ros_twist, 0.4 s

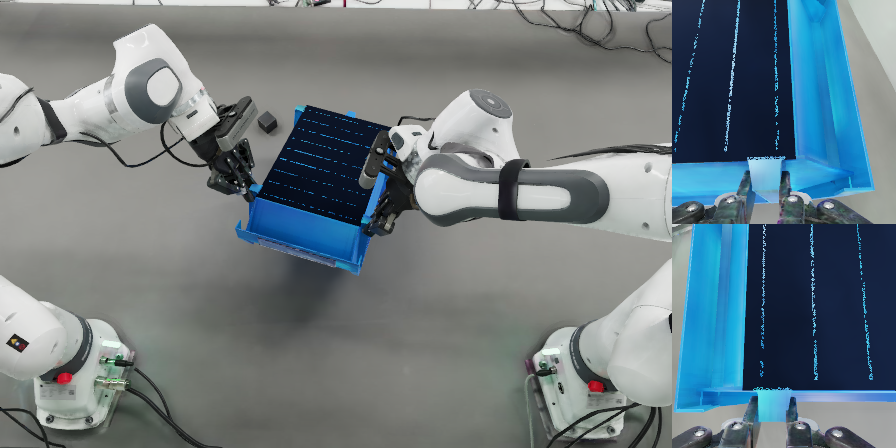R 214 -75 236, -19 44 -88, 91 -25 -32, 18. L 281 165 238, -41 -46 -79, -91 27 31, 18. Camera -188 -18 1174, 40 1 -92, 2 -100 0

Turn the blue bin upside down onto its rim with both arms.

right_twist: {linear: {x: -0.051, y: 0.018, z: -0.118}, angular: {x: -0.12, y: -0.41, z: 0.00}}
right_gripper: {position: 0.000}
left_twist: {linear: {x: -0.048, y: 0.018, z: -0.119}, angular: {x: -0.12, y: -0.40, z: -0.02}}
left_gripper: {position: 0.000}
